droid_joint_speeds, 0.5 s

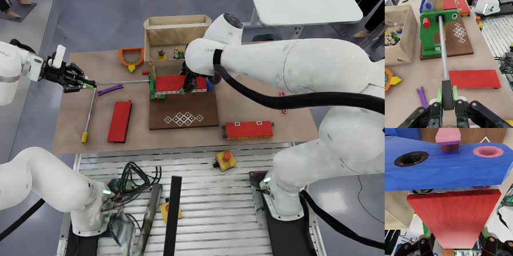R joints 10 -12 31 -138 46 140 101, 370 -5 176, 1 49 -87, -100 0 -2, 73. L joints -37 -28 55 -144 -29 113 120, 396 366 175, -2 -77 -64, -100 2 0, 17. Camera -193 -21 939, 43 -2 -90, -7 -100 -1

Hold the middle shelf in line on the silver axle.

[0.00, 0.00, 0.00, 0.00, 0.00, 0.00, 0.00, 0.60, -0.08, -0.04, -0.17, -0.12, -0.12, 0.20, -0.10, 1.00]
